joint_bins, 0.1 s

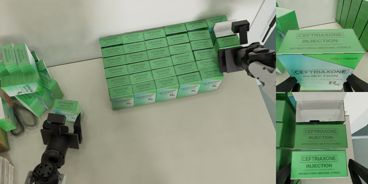R joints -21 -51 42 96 -83 -36 -39, 621 -313 85, 59 -2 -81, -1 -100 1, 77. L joints -13 26 -15 -97 20 9 3, 542 203 37, 88 -31 -35, -33 -94 0, 60. Camera 171 68 1002, 39 -8 -92, -19 -98 0

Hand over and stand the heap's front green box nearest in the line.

128 128 128 128 128 128 128 219 128 128 128 128 128 128 128 155
